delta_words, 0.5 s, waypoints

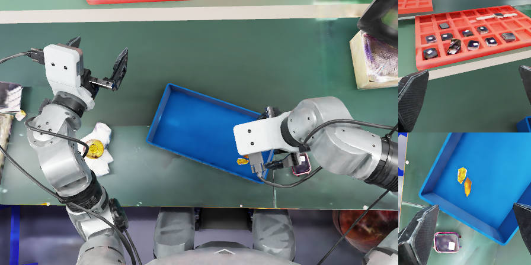R 82 616 66, -34 93 -11, -18 5 98, 69. L -199 530 226, 28 30 91, 96 -2 -29, 82. Camera 700, -6 99 15, 100 6 0

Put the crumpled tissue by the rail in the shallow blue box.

R left 1 up 2 near 2 tipnear 1 open 1
